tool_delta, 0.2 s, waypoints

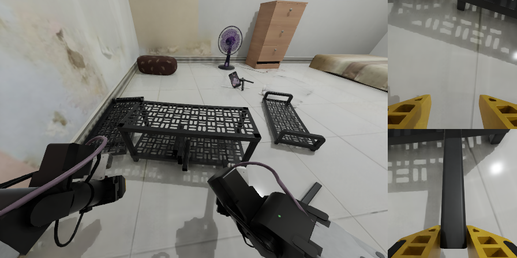R 125 434 170, 6 82 56, 99 2 -15, 22. L -250 396 175, -12 85 51, 97 0 24, 46. Camera 547, 2 65 76, 100 -3 0

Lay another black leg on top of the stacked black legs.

R523473502500507500478 L497483490499502500499
